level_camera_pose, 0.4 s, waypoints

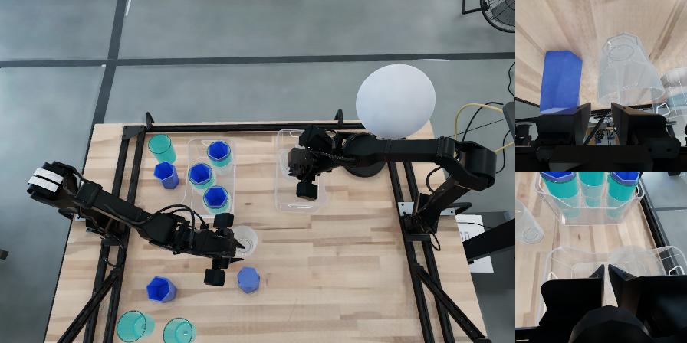R 97 890 423, -57 81 12, 9 -8 99, 6. L -55 921 191, 75 67 -3, 12 -9 99, 26. Camera 1018, -1 90 43, 100 1 0
R524722356443581512509492599006 L486730298575567497512491599026

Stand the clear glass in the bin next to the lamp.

R524733355443581512509492599000 L488735298574567497512491599015
